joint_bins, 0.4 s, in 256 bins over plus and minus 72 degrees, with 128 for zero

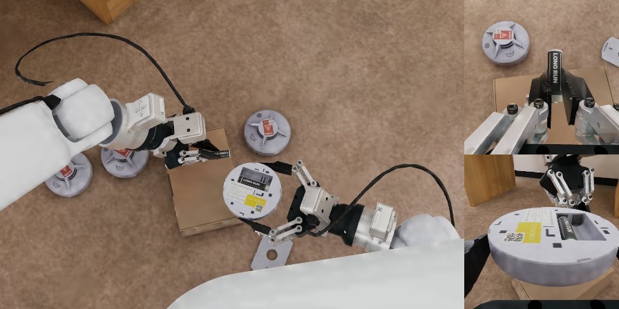R joints -77 64 14 88 11 22 -42, 334 -26 226, 50 85 -17, 86 -51 0, 97. L joints -3 -53 74 -73 -40 1 38, 427 16 161, -8 -62 -78, -100 8 4, 13. Camera 102 37 1192, 30 -5 -95, -16 -99 0

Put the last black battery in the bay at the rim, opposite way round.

128 128 128 128 128 128 128 146 122 129 127 131 126 114 148 0
